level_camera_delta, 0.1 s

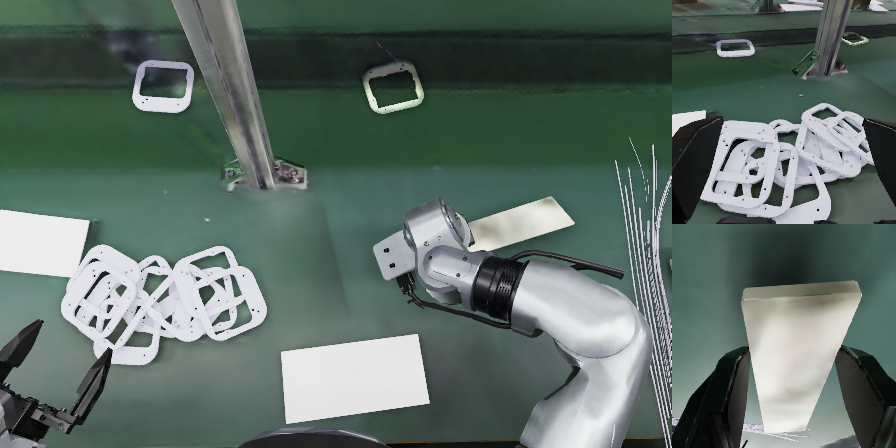R 184 663 150, 36 93 11, -30 1 95, 44. L -270 564 14, 37 23 90, 93 -7 -36, 82. Camera 700, 3 97 26, 100 -3 0

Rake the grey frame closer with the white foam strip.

R500453498499500501456 L500500500
